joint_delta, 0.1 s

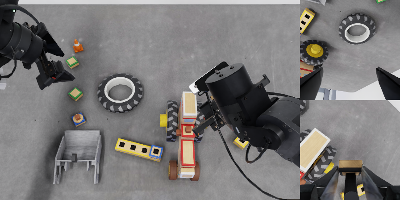R joints 40 74 68 -47 26 -8, 302 -154 216, 69 0 -73, 45 -79 43, 31. L joints -6 99 107 -78 25 -128, 361 189 251, 24 -46 -86, 88 47 -1, 74. Camera -3 2 716, 51 0 -86, 1 -100 1

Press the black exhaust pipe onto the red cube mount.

R576498519441548513469 L500500500500500500501
